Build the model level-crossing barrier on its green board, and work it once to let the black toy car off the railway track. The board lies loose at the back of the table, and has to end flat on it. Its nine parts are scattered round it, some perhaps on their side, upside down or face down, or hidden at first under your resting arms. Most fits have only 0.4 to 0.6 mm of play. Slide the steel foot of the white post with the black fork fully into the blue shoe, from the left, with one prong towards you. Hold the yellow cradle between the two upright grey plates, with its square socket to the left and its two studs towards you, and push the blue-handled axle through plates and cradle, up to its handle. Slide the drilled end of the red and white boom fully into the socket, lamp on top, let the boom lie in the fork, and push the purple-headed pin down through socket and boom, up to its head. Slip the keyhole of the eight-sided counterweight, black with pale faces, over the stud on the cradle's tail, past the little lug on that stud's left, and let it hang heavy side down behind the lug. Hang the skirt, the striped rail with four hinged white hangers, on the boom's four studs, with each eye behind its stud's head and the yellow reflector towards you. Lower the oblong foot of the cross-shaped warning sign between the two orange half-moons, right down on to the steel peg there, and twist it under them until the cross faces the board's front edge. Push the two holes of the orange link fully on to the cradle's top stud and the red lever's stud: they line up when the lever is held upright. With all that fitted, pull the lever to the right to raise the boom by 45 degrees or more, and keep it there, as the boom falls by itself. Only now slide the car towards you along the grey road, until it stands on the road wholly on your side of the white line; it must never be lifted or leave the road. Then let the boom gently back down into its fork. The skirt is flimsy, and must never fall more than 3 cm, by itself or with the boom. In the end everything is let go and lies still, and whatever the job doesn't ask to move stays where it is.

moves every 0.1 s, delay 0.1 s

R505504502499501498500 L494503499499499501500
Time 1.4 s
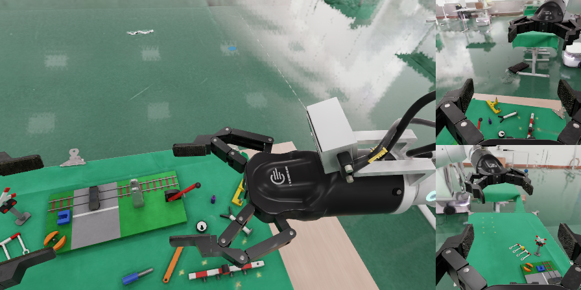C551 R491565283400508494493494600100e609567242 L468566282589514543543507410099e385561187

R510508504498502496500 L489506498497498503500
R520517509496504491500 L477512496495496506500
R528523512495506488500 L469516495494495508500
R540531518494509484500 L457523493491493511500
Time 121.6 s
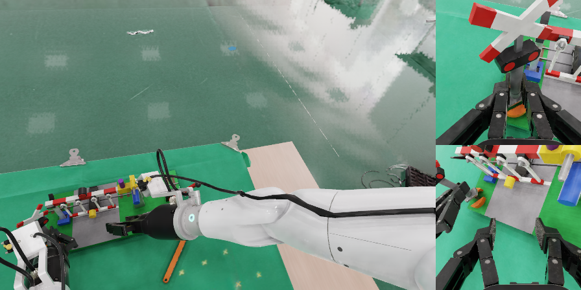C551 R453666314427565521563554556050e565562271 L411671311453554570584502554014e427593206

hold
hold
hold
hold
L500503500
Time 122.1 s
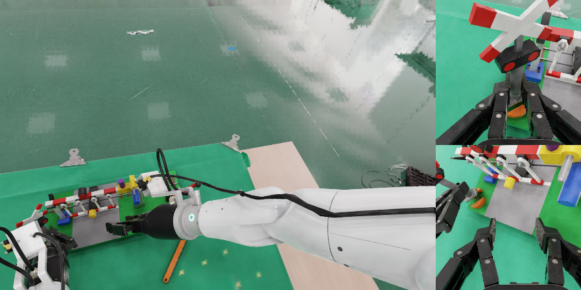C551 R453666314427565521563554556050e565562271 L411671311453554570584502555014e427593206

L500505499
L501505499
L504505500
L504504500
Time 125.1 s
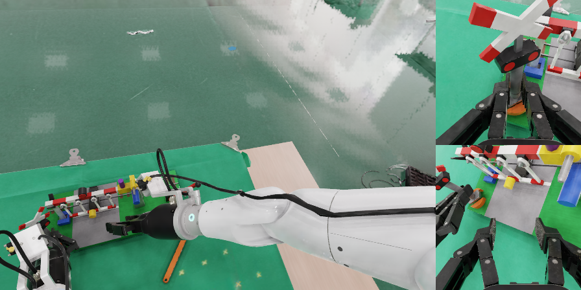C551 R453666314427565521563554556050e565562271 L411674310453554570584502554014e428594206

L495495502
L496495502
L496495503
L497496503
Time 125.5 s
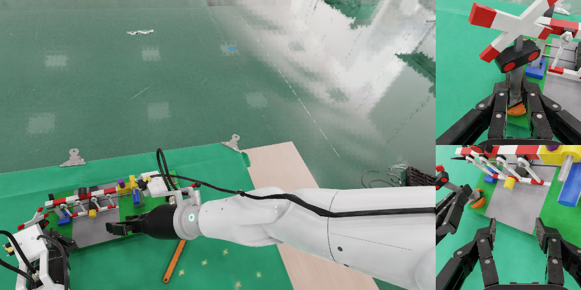C551 R453666314427565521563554556050e565562271 L411673310453554570584502555014e427594205

L498497502
L498498501
hold
hold
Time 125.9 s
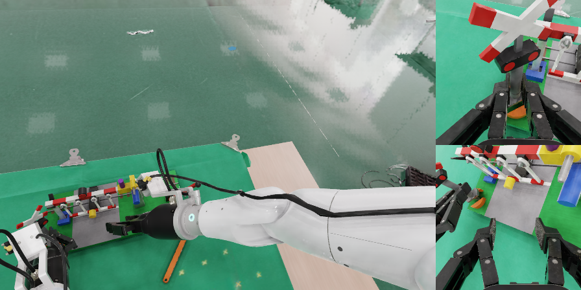C551 R453666314427565521563554556050e565562271 L410673311453553570584502555014e427593206

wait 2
L501500500
L502500499
L503500499
L504500499
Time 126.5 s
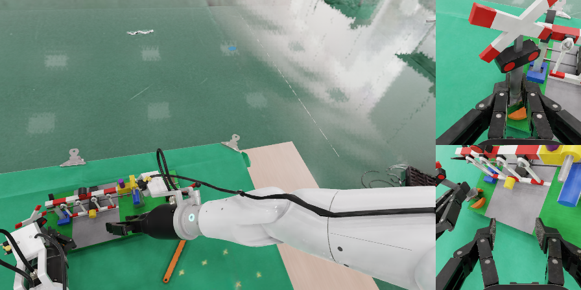C551 R453666314427565521563554556050e565562271 L410672311452553570583503555014e427593206

L504501499
L504501498
L503502498
L503503499
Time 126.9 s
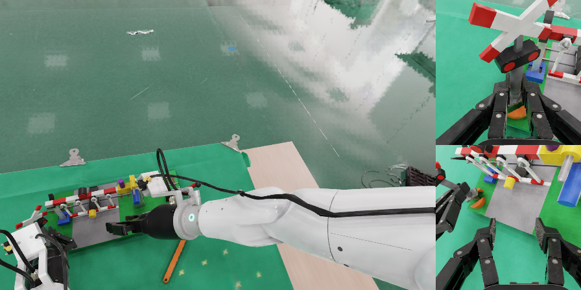C551 R453666314427565521563554556050e565562271 L410672311452553570583502555014e427594206

L503504499
L503505499
L503505499e501498504
L503505500e500498505
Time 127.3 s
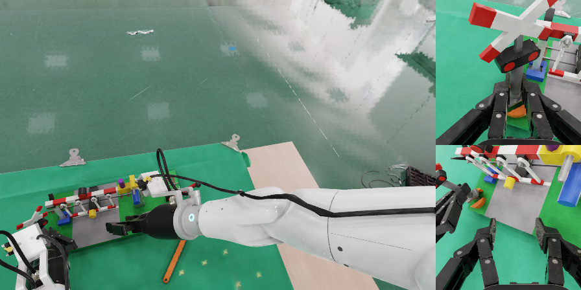C551 R453666314427565521563554556050e565562271 L410673310452553570583503555014e428594205

L501504500
L500505500
L502504499
L501503499
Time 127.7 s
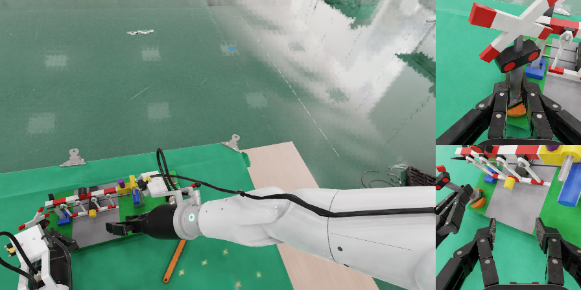C551 R453666314427565521563554556050e565562271 L411674311452553570584502555014e428593207

L501502499
L501502499
L501502499
L501502499
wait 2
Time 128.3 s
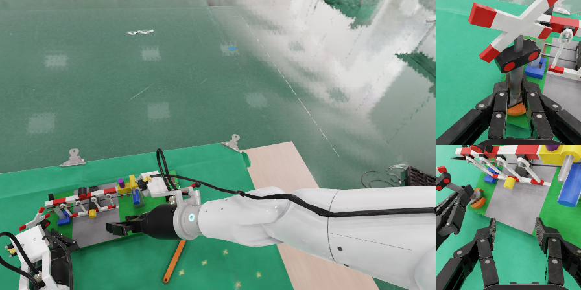C551 R453666314427565521563554556050e565562271 L411675310452553570584502555014e428593207

hold
L500502499
L500504499
L501505499
L501505499
L500505499
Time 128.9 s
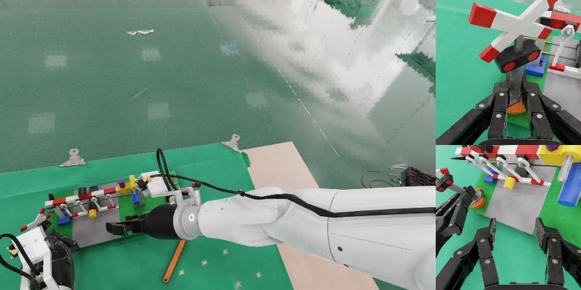C551 R453666314427565521563554556050e565562271 L411676310452553570584502555014e429594207

L500506499
L500504499
hold
hold
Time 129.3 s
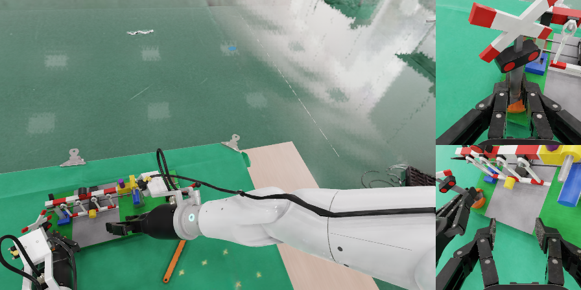C551 R453666314427565521563554556050e565562271 L411677310452553570584502555014e429594206

hold
L501501499500503500490
L501501500500505500490
L501501500500509499490
L501501500500512499490
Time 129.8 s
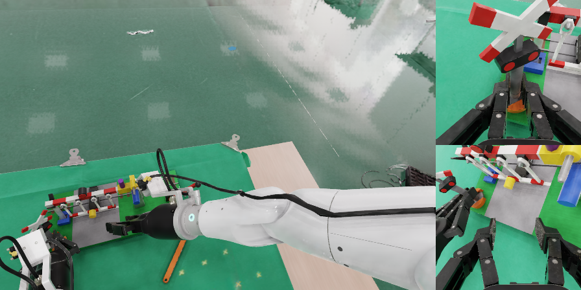C551 R453666314427565521563554556050e565562271 L411677310456553573586502551014e426593205

L501501500500515499490
L502501500500518499490
L502501499499519500490
L502501499499520500490
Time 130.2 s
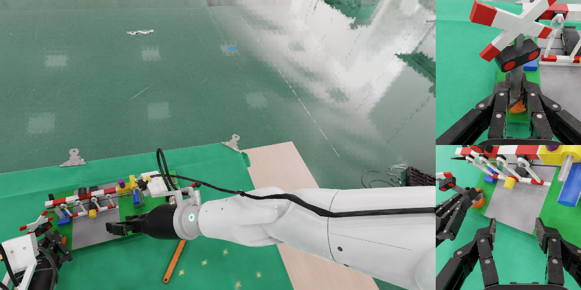C551 R453666314427565521563554556050e565562271 L412677311470553580594501534014e413589199

L502501499500520499490
L502501499500521500490
L502501499499521501490
L502501499499520502490
